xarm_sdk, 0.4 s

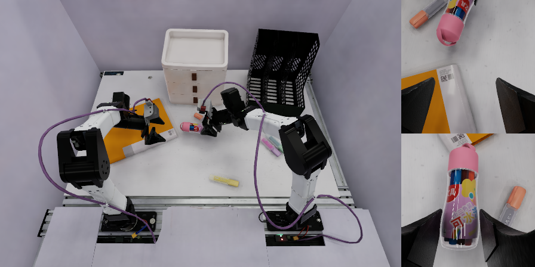R 366 28 78, 11 85 -51, 99 -12 2, 49. L 336 192 107, 13 -89 -43, -99 -15 2, 82. Camera -117 26 853, 51 1 -86, 0 -100 -2
right.set_servo_cartesian([366.3, 27.8, 78.4, 177.7, -59.3, 85.2])
right.set_gripper_position(508)
left.set_servo_cartesian([336.0, 191.6, 106.5, 177.8, -64.5, -79.5])
left.set_gripper_position(850)

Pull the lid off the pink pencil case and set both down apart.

right.set_servo_cartesian([350.0, 29.5, 89.3, 180.5, -60.5, 92.2])
right.set_gripper_position(60)
left.set_servo_cartesian([343.7, 156.0, 97.8, 177.3, -64.5, -83.7])
